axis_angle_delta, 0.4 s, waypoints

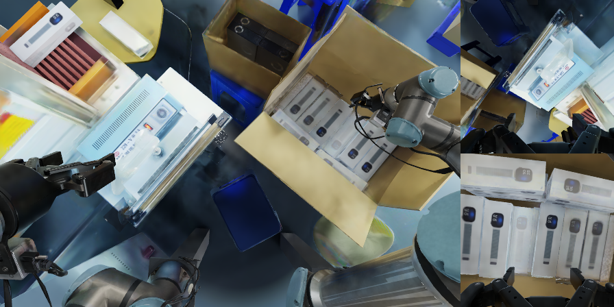R 633 -388 -31, 9 4 -100, 54 84 8, 88. L 374 330 415, 45 0 -89, -1 100 0, 88. Camera 343 73 780, 14 3 -99, 5 -100 -2

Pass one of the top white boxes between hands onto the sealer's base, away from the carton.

right position: -0.7 3.9 -14.3; rotation: -0.20 0.57 -0.80 8.4
